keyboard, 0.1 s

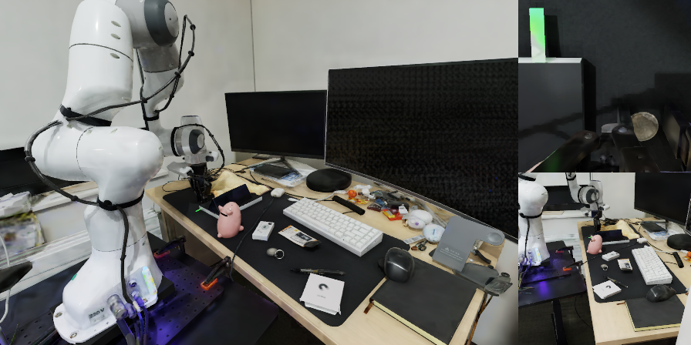R -260 476 985, 0 100 1, -71 0 70, 29. Camera 488, -2 35 94, 100 4 0

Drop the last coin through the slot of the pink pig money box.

> r4 x12
